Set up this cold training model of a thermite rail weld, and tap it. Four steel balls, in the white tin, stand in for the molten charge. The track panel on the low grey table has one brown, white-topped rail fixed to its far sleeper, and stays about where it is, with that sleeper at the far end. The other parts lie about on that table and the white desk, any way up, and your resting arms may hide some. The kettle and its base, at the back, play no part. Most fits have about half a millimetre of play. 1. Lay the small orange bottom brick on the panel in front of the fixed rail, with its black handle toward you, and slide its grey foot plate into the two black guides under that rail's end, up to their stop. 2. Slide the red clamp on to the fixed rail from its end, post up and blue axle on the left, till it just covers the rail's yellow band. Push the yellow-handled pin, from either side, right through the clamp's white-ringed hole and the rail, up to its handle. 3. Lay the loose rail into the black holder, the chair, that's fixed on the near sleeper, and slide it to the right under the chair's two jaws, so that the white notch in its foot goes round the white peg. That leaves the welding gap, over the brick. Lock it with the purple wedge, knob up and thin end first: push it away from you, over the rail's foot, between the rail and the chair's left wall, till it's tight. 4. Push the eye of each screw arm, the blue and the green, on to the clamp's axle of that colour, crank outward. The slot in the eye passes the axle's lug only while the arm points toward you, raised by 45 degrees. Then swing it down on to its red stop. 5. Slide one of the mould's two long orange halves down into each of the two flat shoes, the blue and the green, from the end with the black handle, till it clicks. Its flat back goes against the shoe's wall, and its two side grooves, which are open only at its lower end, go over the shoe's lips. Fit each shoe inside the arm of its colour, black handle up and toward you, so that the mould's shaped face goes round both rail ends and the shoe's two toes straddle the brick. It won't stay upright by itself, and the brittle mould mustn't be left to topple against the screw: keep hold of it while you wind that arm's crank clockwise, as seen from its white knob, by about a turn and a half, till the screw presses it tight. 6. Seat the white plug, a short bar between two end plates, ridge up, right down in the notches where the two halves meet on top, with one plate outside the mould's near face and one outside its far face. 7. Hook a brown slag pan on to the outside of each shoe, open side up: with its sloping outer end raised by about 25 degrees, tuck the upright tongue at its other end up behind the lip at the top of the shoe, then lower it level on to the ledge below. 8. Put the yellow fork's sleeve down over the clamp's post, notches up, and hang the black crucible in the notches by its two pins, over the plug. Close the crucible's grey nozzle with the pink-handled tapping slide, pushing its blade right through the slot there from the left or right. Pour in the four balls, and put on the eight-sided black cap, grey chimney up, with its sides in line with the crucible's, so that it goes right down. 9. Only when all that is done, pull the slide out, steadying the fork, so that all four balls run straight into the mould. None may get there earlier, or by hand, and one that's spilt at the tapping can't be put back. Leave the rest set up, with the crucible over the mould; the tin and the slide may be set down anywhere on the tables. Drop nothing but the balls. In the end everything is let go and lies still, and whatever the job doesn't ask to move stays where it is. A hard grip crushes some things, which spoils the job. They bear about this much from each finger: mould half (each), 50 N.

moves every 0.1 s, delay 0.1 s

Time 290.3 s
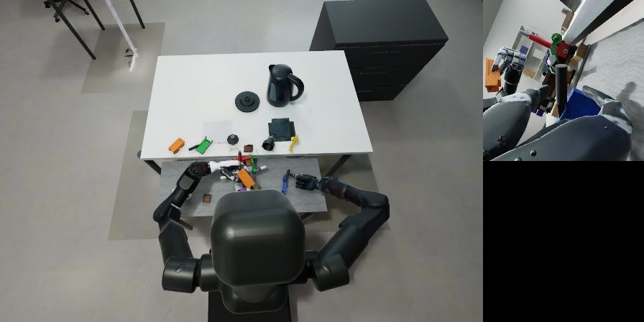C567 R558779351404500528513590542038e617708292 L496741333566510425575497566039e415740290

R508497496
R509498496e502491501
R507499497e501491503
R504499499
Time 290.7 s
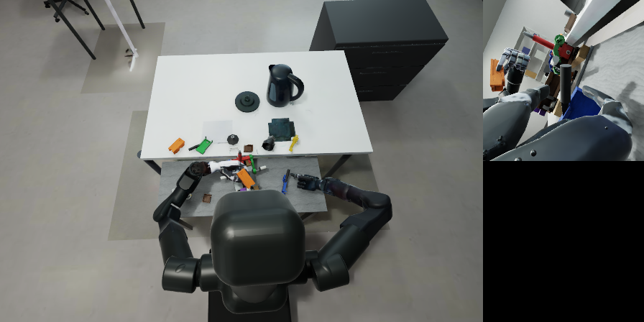C567 R560778350404499528512590543038e618707292 L496741333566510425575497566039e415740290

R501496502
R501495503
R501497502
R501498501
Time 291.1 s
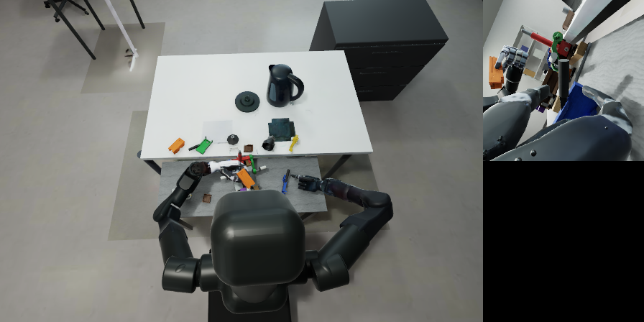C567 R561778349404500528513590542038e618705292 L496741333566510425575497566039e415740290

hold
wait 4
R500491498501494498500
R500482496503488496500
R502474497504485494500
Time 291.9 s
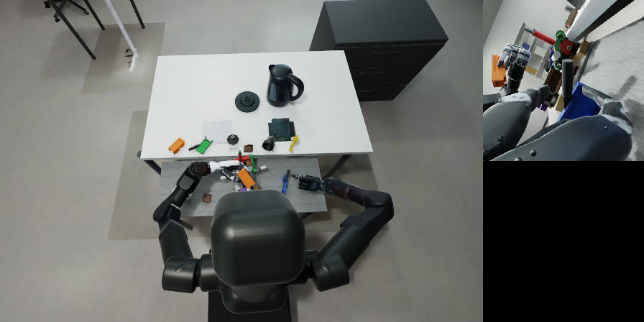C567 R561777349403500526512590543038e618705292 L496741333566510425575497566039e415740290

R505472498504484493500
R506474497504484492500
R508476496504484491500e498466511
R508479495504484491500e495467513
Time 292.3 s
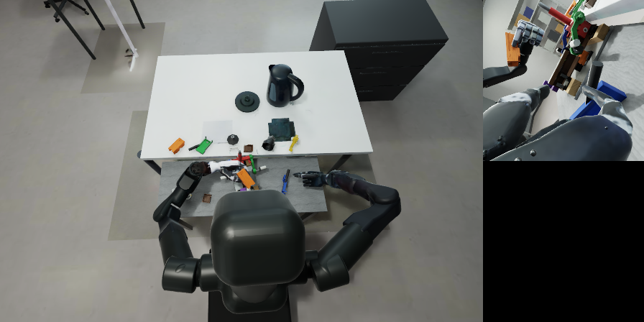C567 R562768346400509502508586550038e619695294 L496741333566510425575497566039e415740290

R507480497504483490500
R505482500504484491496
R504486499504484492500
R504491499503484492500e487480516
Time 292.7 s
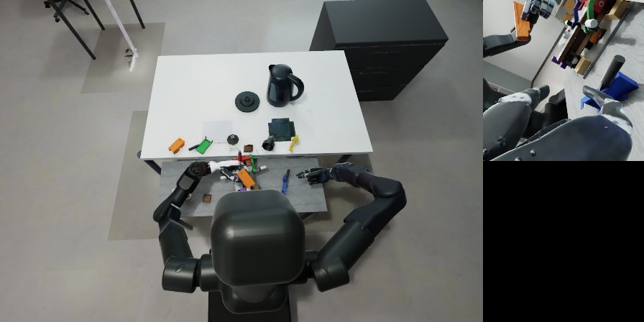C567 R564762343404520480506583556038e617685298 L496741333566510425575497566039e415740290

R502494499503483492500e483481519
R497494503504481492500
R490491507504481495500
R488492508504482496500
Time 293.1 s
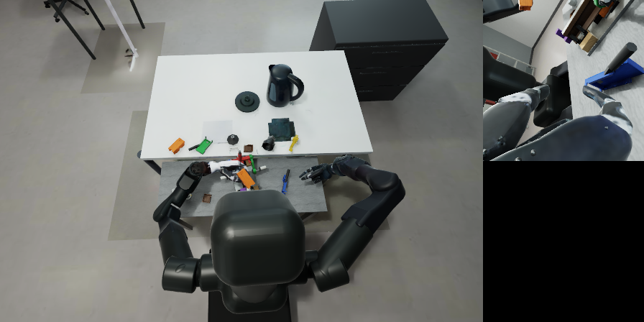C567 R566760341414530460501581559038e612679303 L496741333566510425575497566039e415740290

R487494507504482496500e475491522
R485494507504481497500e472491523
R483492509504480497500
R479489511505480498500
